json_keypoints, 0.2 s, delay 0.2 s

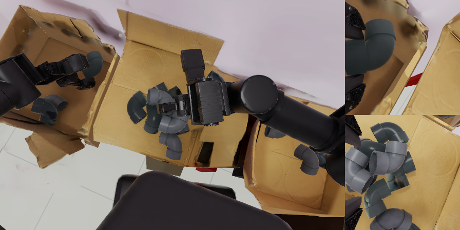R 365 32 173, 22 25 -94, 30 -94 -18, 82. L 512 398 24, 47 -24 -85, -83 -44 -34, 58. Camera 161 28 864, 24 3 -97, 11 -99 0
{"right": {"points": [338.2, 1.0, 285.9, 349.4, 79.5, 182.3, 380.1, -16.2, 163.6]}, "left": {"points": [455.3, 426.0, 126.3, 479.6, 380.7, 11.1, 544.4, 414.8, 37.6]}}

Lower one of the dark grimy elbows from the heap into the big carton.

{"right": {"points": [339.1, 11.6, 285.7, 351.2, 91.0, 182.9, 379.3, -5.4, 162.8]}, "left": {"points": [460.7, 422.0, 110.7, 502.8, 386.2, 2.7, 533.1, 402.4, 15.3]}}
